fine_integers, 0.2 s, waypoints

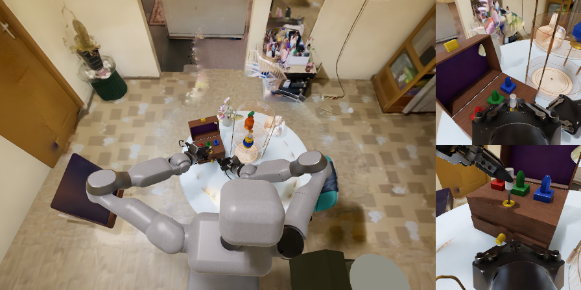R 511 77 29, 52 62 -59, 77 -64 0, 0. L 533 113 141, 63 -44 -64, -58 -82 0, 12. Camera -93 43 1331, 48 2 -88, 5 -100 0
51069,7730,2896,-22719,-10589,-11460,0,53308,11280,14101,25064,-7990,11852,1249

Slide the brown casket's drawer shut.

51068,7739,2918,-22718,-10597,-11451,0,53311,11299,13319,25076,-7997,11841,0
